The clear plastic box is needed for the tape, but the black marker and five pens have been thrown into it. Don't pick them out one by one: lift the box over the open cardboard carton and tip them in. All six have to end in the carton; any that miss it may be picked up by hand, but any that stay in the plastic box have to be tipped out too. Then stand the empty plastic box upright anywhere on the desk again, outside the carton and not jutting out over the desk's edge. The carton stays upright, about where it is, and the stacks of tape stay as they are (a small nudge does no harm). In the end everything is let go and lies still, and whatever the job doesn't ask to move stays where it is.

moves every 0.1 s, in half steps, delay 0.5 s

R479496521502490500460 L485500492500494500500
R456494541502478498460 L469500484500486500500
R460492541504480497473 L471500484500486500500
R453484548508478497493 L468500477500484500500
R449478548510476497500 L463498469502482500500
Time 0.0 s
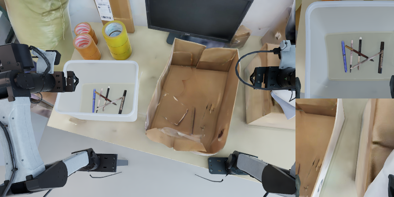C569 R592643318501588548600501497098 L415643322503588548600500494098

R434472559512470496500 L454496461502478502500
R453478548510478498500 L469494468502484502500
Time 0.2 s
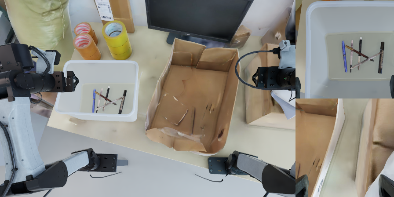C569 R589644319499589547600501501059 L413643322501588548600500497098

R450482542510480498500 L475496467502484502500
R441482539510478498500 L470498464502482500500
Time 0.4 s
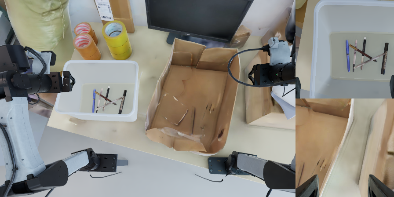C569 R586645322496589545600501506053 L410643321500588548600500500098

R422478548512470498500 L461500455500476500500
R443480539512478498500 L473498466502484500500
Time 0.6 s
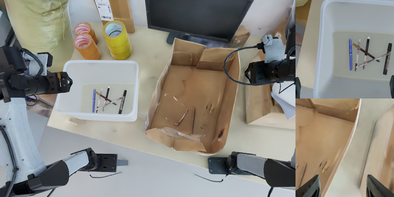C569 R580644326493588546599501514053 L406643319496588548600500507098

R445484537510480498500 L478498465500484500500
R436484532510478498500 L476502461500482500500
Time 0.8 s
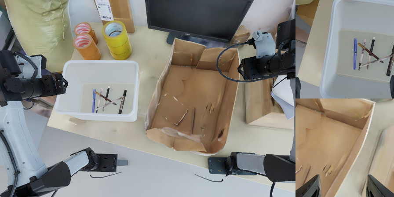C569 R576644329490588546598500521053 L403643317494587548599501512098

R417482539512472498500 L469502454500478500500
R438486532510480498500 L480500461500484500500
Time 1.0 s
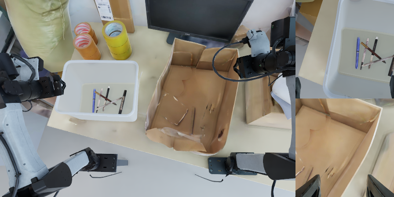C569 R570643332487588546596500527053 L400643315491587548598501517098

R440488529510480500500 L484498460500484500500
R433486526510480500500 L483502458500482500500
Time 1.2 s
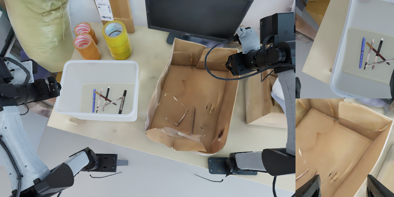C569 R567644334485587546595500531053 L398643313489587548598501521098

R415484527512474500500 L476504449498478498500
R433486524510480500500 L486504460498484498500
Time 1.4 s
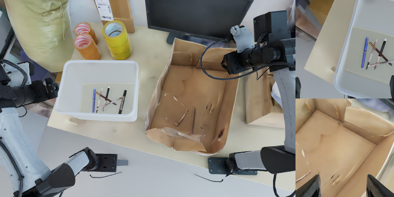C569 R560643336482587546592499538053 L395643311486587547596501527098

R436490520510480500500 L488502459498484498500
R430490519510480500500 L489506455498482498500
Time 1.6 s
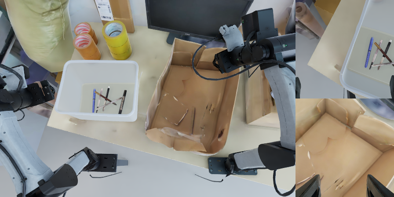C569 R556644337480587545591499542053 L393643309484586548595501531098

R414488519512476502500 L484506446500478498500
R430488517510480502500 L493504457500484498500
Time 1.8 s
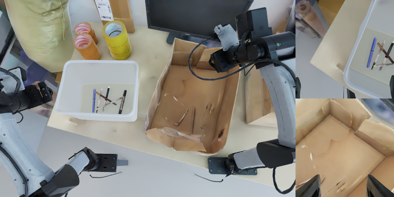C569 R549644338476586545587499548053 L390643306481586547593501537098

R433492514510482502500 L496504458500484498500
R429490511510480502500 L496506458498484498500
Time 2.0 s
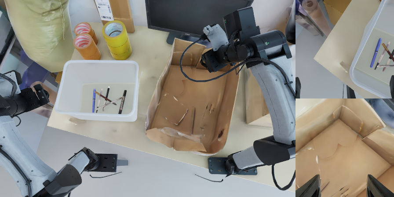C569 R544644339475586544585498553053 L388643304479586546592501540098

R412492507512476502500 L490508451498478498500
R429490509510480502500 L498504462498484498500
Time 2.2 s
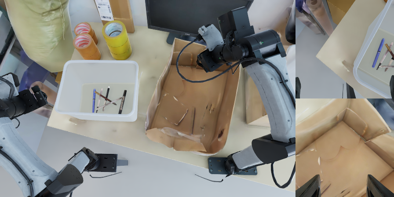C569 R538645340472586543582498558053 L386643301476586544589501546098

R430494507510482502500 L500504460500484498500
R428492505510482502500 L497506456500482498500
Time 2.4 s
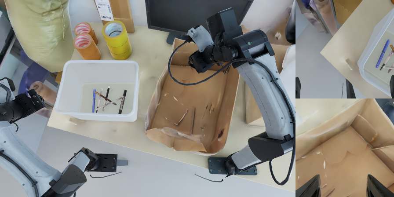C569 R532646340469585542578497562053 L384643298473586543586501551098

R413494501511478504500 L494508446500476498500
R427492501510482502500 L502506461500484498500
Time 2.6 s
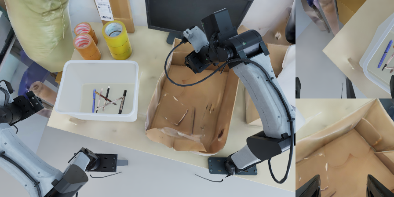C569 R525646339466585541574497567053 L382643295470586542583502556098

R431494498509482503500 L504506463499484496500
R428494495511482504500 L504508461499484496500
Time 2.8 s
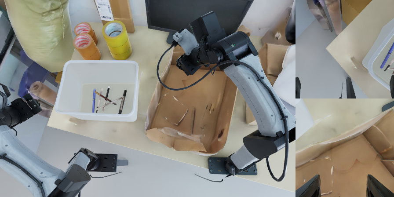C569 R521647339465585540571497570053 L381643292468586541581502559098

R414496491511478504500 L503510451499478496500
R428496493509482505500 L509508464499484496500
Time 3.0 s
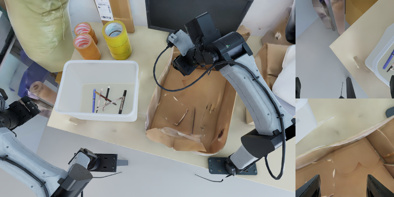C569 R516647338463584539568496573053 L380644289466586539577502563098

R428500493509484503500 L512506470500488498500
R427500489509484505500 L510506474500490498500
